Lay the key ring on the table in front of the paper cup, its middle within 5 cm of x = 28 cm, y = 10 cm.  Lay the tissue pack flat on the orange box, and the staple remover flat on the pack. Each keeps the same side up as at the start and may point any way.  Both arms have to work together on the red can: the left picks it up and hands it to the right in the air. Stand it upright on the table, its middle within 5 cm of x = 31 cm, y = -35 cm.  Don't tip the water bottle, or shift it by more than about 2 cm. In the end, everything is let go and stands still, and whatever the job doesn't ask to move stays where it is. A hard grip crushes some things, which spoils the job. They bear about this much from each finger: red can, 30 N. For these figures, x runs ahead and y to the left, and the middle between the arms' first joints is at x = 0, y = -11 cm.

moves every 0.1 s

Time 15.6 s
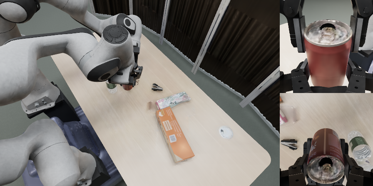C559 R490659364503597525401500510048e407567267 L490670361490542410401500511049e404573387

hold
hold
L500500500500500500529
L500499500500500500529
L500500500500500500526
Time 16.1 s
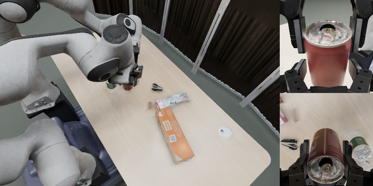C559 R490659364503597525401500510048e407567266 L489670361490542410401500511065e404573387

L500500501500499500517
R499502482 L501495513500500500508
R497504464500498500500 L502489524
R500523454501488500500 L502485530
R505541460501479500500 L503488526
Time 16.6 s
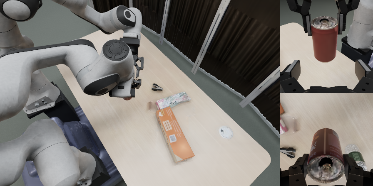C559 R490666350500597525400500498048e403570261 L490665371491542410401500510078e404574389

R511555466501476501500 L502496511
R512553469501475500500 L501500502
R508549468501475500500 L500502498
R507550466500475500500
R506549467500478500500
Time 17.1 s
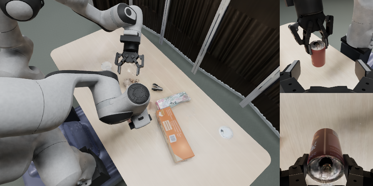C559 R494694331488597522412500453048e421564266 L490665372490542410401500511078e404574390

R506546471501480500500
R503538481501486500500
R502532489501492500500
R501523497501496500500
R501519499
